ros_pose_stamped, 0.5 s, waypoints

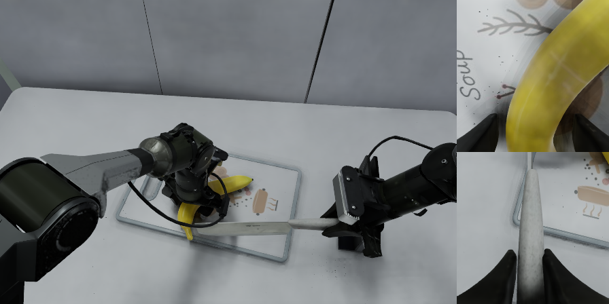R 290 -139 126, -4 56 -83, 100 9 1, 18. L 351 119 26, 2 7 -100, -39 -92 -7, 57. Camera 18 8 710, 57 6 -82, 10 -99 0
right_pose: {position: {x: 0.2900, y: -0.1388, z: 0.1257}, orientation: {x: -0.642, y: -0.709, z: -0.201, w: 0.211}}
right_gripper: {position: 0.0184}
left_pose: {position: {x: 0.3514, y: 0.1188, z: 0.0262}, orientation: {x: -0.979, y: 0.201, z: 0.000, w: 0.038}}
left_gripper: {position: 0.0573}

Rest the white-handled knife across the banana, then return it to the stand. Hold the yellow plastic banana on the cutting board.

right_pose: {position: {x: 0.2901, y: -0.1387, z: 0.1257}, orientation: {x: -0.643, y: -0.709, z: -0.201, w: 0.210}}
right_gripper: {position: 0.0000}
left_pose: {position: {x: 0.3499, y: 0.1088, z: 0.0509}, orientation: {x: -0.967, y: 0.254, z: -0.001, w: -0.016}}
left_gripper: {position: 0.0582}
